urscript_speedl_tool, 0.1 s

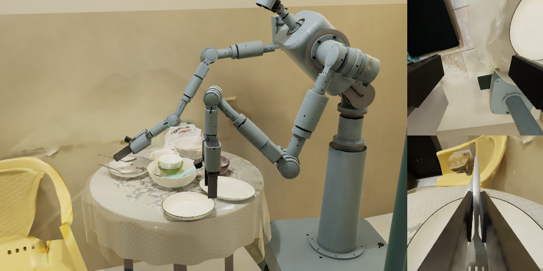R -393 804 1914, -82 55 -13, -11 6 99, 8. L 24 685 1364, 0 100 -3, -10 3 99, 88. Camera 882, 0 34 94, 100 0 0

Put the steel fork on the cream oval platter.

speedl(in_tool([-0.023, -0.313, -0.158, 0.26, 0.02, -0.07]), a=5) # right
rq_move(255) # right
speedl(in_tool([0.000, 0.000, 0.000, 0.00, 0.00, 0.00]), a=5) # left
rq_move(1) # left
